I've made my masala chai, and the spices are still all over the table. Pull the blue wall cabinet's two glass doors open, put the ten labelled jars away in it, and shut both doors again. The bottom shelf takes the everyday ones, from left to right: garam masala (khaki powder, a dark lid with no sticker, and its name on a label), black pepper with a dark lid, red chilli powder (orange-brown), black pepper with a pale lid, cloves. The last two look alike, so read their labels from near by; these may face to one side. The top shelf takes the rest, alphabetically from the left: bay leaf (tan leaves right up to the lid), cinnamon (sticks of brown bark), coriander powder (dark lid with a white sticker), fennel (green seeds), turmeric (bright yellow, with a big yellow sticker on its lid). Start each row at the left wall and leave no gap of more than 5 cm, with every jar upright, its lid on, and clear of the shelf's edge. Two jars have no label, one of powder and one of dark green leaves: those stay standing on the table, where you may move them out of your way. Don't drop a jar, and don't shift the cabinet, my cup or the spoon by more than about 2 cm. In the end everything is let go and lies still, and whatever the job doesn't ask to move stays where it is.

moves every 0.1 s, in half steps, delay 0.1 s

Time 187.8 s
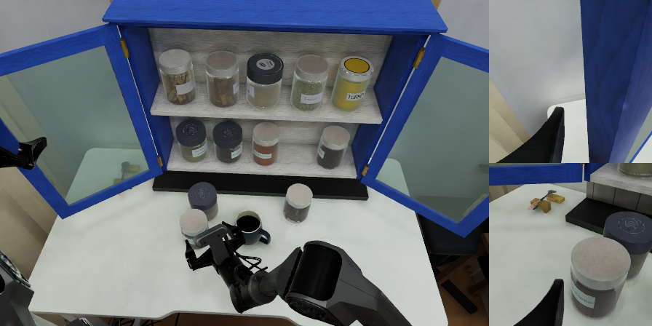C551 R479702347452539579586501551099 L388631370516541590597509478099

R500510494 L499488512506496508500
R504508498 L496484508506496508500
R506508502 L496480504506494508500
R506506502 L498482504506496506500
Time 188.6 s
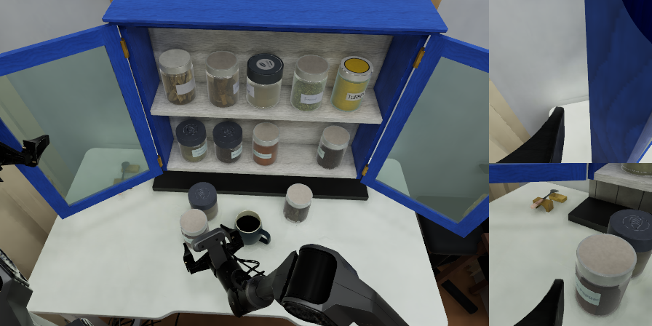C551 R479703346453538579586501551099 L388631372515540590597511479099

L502488498
L502494498
hold
hold
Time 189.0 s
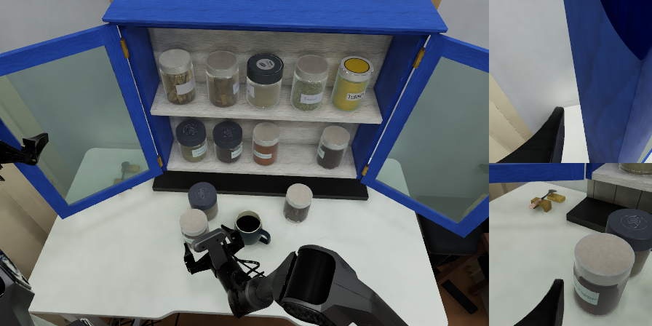C551 R479703347453538580586501550099 L388630371513539591597513481099

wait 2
R493516512
R485530523
R478544535
R476548543502498500500
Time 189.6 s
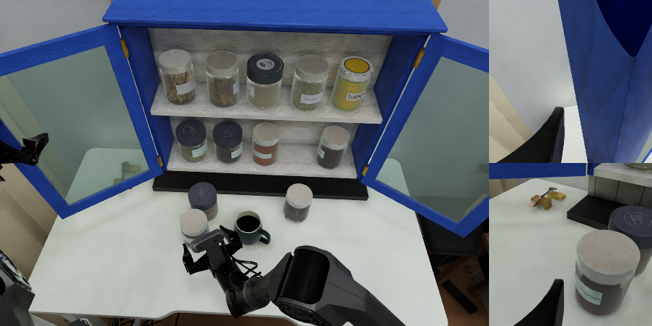C551 R478706348454538580587501550099 L388630371513539591597513481099

R474552547
R474554545
R472554545
R472554543
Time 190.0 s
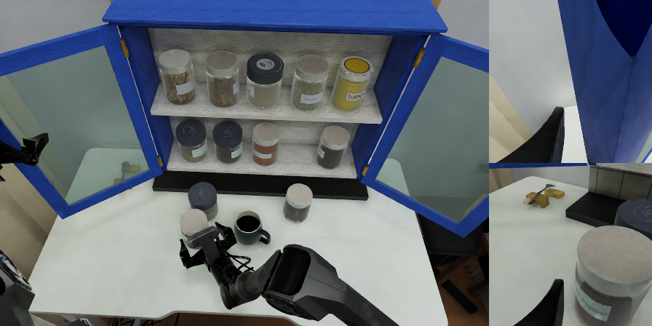C551 R473716356453536581587501550099 L388630371513539591597513481099

R474554543
R476552541
R480546537
R481538531
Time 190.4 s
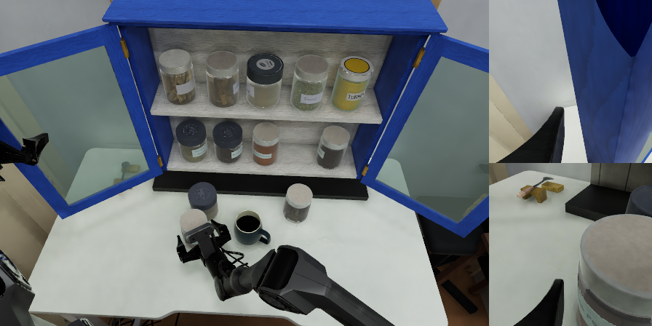C551 R469724362453536581587501549099 L388630371513539591597513481099

R489524521498496498493
R492512510500496498493
R496504504
R496502504
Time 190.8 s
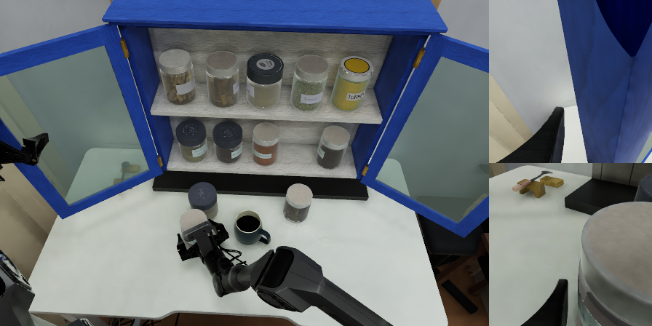C551 R468727364453537580587501550093 L388630371513539591597513481099

R496500504
R496500504
R498500502498498498461
R500502502498498498461
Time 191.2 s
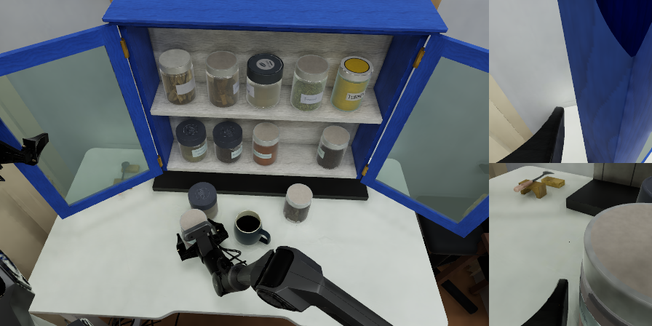C551 R468727365453537580586501551080 L388630371513539591597513481099

R500500500498500498475
R500502500498500498475
R500502500498500498475
hold
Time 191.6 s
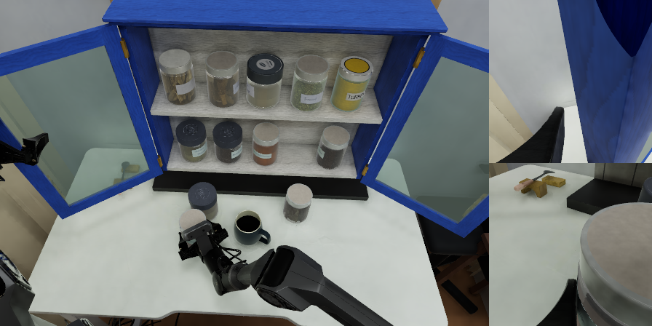C551 R468727365452537580586501551080 L388630371513539591597513481099

hold
hold
hold
hold
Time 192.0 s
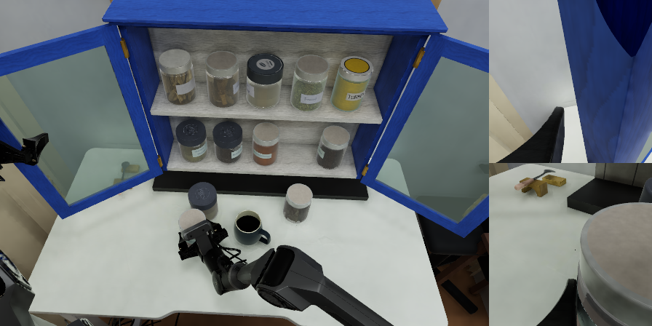C551 R467727365452537580586500551080 L388630371513539591597513481099

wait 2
R502492498
R502484498
R502468498
R500454500
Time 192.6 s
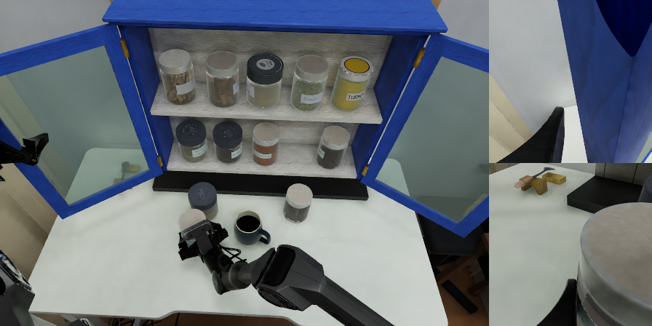C551 R468727364453540579586500551080 L388630371513539591597513481099

R498430502
R494408506508502506490
R494386508508502508490
R494376508508502508490
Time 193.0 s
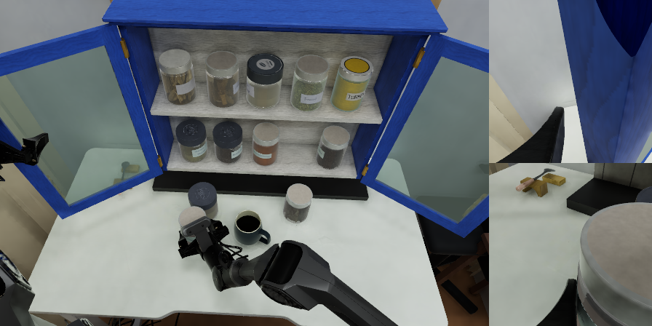C551 R469718364453541578586500551080 L388630371513539591597513481099

R496406506508500506490
R496438508508500506490
R498468508506502504490
R500480506506502504490
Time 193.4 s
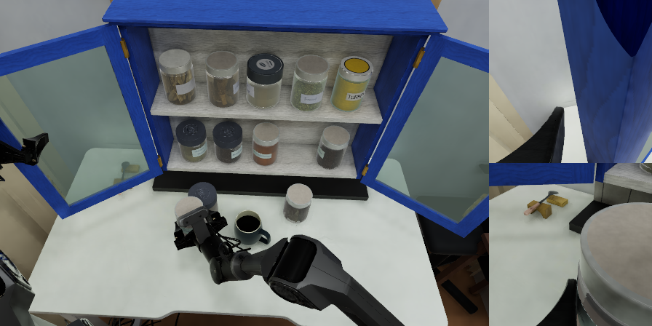C551 R468709364453541578586501552080 L388630371513539591597513481099

R500478508506502504490
R498476508506502504490
R498476508506502504490
R498478508506502504490
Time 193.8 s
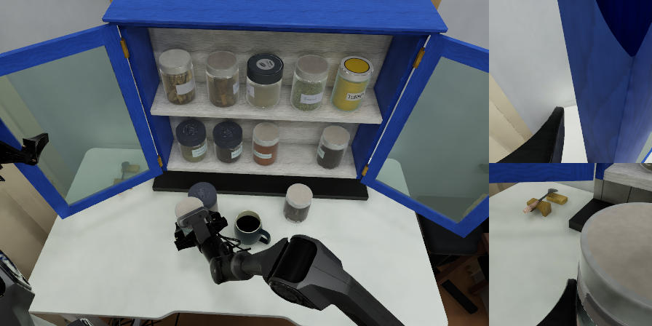C551 R468709364453540578586500552080 L388630371513539591597513481099

R500482506506502504490
R500490504
R500496502
hold
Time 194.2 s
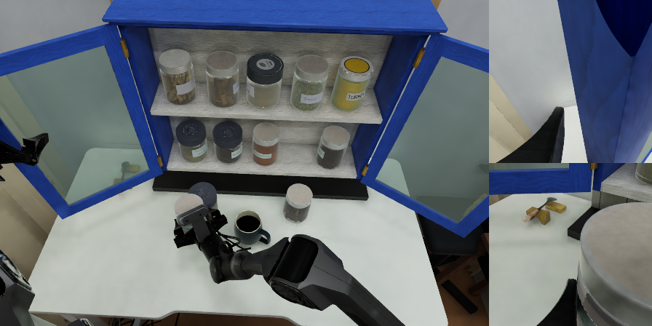C551 R468706365453538580586500551080 L388630371513539591597513481099

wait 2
R518488503498504498490
R538478506496508496490
R557466511494512496490
R567462513494516494490
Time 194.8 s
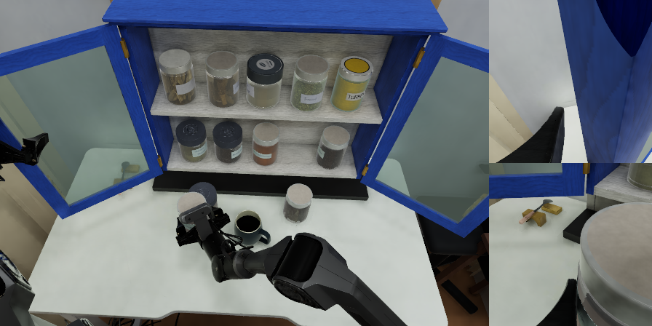C551 R472702366456538581588500548080 L388630371513539591597513481099

R573464510492516494490
R572466508492516494490
R572468506492516496490
R572470506490516496490
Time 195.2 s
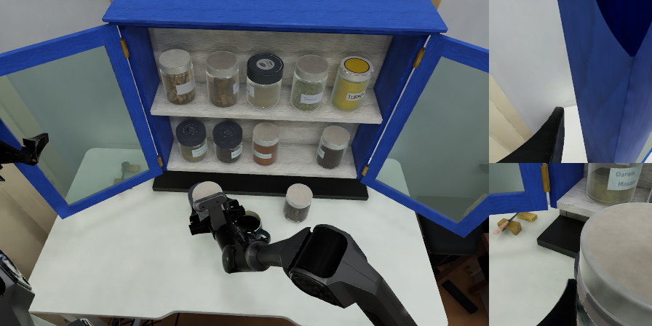C551 R484694368465540585592499539080 L388630371513539591597513481099

R574476506490514498490
R576482506488514499490
R578492504488514503490
R580500504486514505490
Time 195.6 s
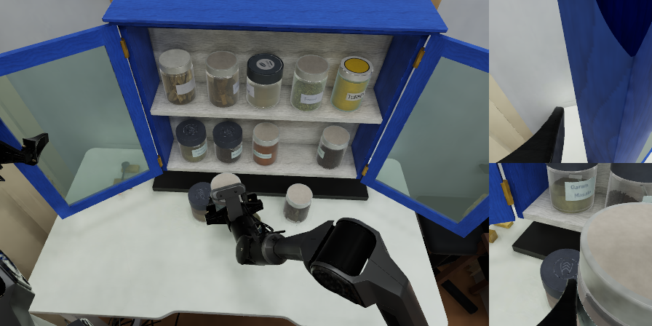C551 R497688370473543586595500530080 L388630371513539591597513481099

R580508504486512507490
R580510504486510507490
R576510504490502506490
R572508506494496504490
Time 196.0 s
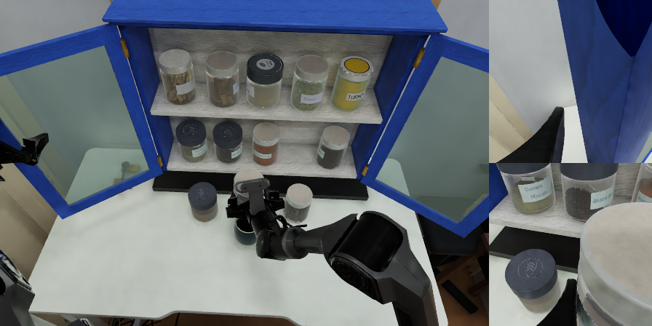C551 R512688372478546586597505522080 L388630371513539591597513481099

R571502513498492500490
R567498517502490496490
R567494523504498494490
R569494527506506494490
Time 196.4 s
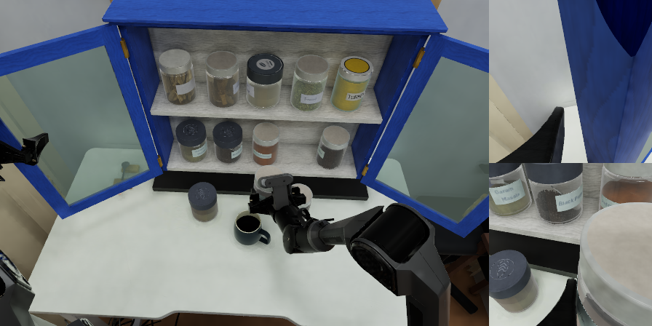C551 R524687375477546586597504524080 L388630371513539591597513481099

R570492533508516496490
R572490535510520498490
R570492543510522498490
R568498549508522498490
